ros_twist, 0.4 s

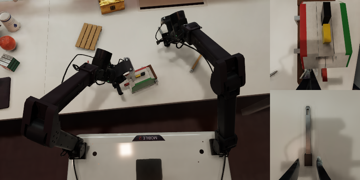R 525 -128 53, 46 14 -88, 31 -95 1, 25. L 304 99 77, 19 -54 -82, -94 -33 0, 1. Camera -36 55 902, 33 0 -95, -3 -100 -1

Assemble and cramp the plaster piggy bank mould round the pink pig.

right_twist: {linear: {x: -0.002, y: 0.001, z: -0.001}, angular: {x: 0.00, y: 0.00, z: 0.00}}
right_gripper: {position: 0.026}
left_twist: {linear: {x: 0.000, y: 0.000, z: 0.000}, angular: {x: 0.00, y: 0.00, z: 0.00}}
left_gripper: {position: 0.001}
